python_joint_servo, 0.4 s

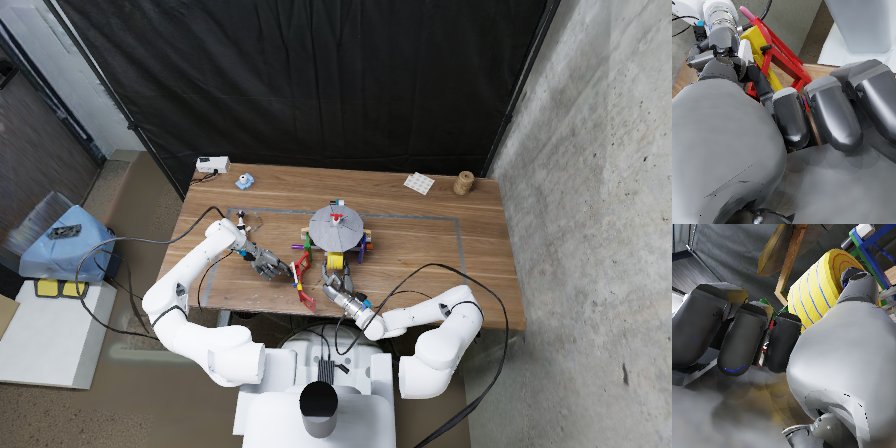R joints 6 -40 -133 -101 -163 -20 60, 455 9 126, 88 3 47, 1 -100 4, 56, tips -79 -131 231, -76 -200 232, -31 -138 134, -12 -143 127, 7 -146 125. L joints 10 65 58 -97 -40 55 -63, 381 168 163, -63 -78 0, 0 -1 -100, 12, tips -48 159 217, -49 180 218, -18 147 127, 0 153 117, 17 159 112. Camera -125 -11 1378, 51 2 -86, 5 -100 1
right.servo_j([0.104, -0.690, -2.322, -1.771, -2.851, -0.354, 1.043])
right.gripper.move(0.056)
right.move_thumb(-0.079, -0.131, 0.231)
right.move_index(-0.076, -0.200, 0.232)
right.move_middle(-0.031, -0.138, 0.134)
right.move_ring(-0.012, -0.143, 0.127)
right.move_little(0.007, -0.146, 0.125)
left.servo_j([0.170, 1.133, 1.009, -1.685, -0.706, 0.961, -1.104])
left.gripper.move(0.012)
left.move_thumb(-0.048, 0.159, 0.217)
left.move_index(-0.049, 0.180, 0.218)
left.move_middle(-0.018, 0.147, 0.127)
left.move_ring(0.000, 0.153, 0.117)
left.move_little(0.017, 0.159, 0.112)

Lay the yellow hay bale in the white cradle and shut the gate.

right.servo_j([0.112, -0.629, -2.262, -1.608, -2.768, -0.450, 0.942])
right.gripper.move(0.013)
left.gripper.move(0.008)
